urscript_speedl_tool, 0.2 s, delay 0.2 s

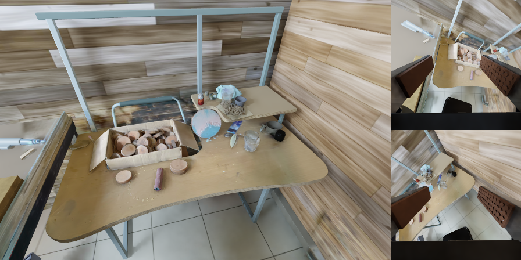R 508 254 308, 1 64 77, 85 40 -35, 75. L -528 241 307, 1 62 79, 88 -38 29, 75. Base. Head 0 37. Camera 733, 0 61 79, 100 0 0

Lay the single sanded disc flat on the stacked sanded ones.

speedl(in_tool([0.000, 0.000, 0.000, 0.00, 0.00, 0.00]), a=5) # right
rq_move(0) # right
speedl(in_tool([0.000, 0.000, 0.000, 0.00, 0.00, 0.00]), a=5) # left
rq_move(3) # left
set_base([0.049, 0.001, -0.07])
set_head([0.00, 0.00])
